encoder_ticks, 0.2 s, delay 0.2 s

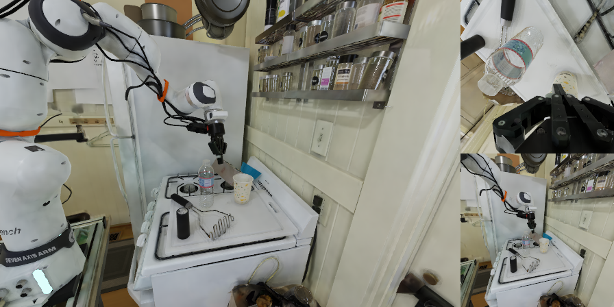R joints 46 13 -29 -111 -19 112 77, 556 94 231, -2 -43 -90, 78 56 -28, 0. Camera 260 -544 507, 45 84 -32, 89 -46 5
2575,2193,1717,782,1831,3327,2923,0

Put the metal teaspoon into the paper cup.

2574,2204,1718,745,1905,3407,3010,43
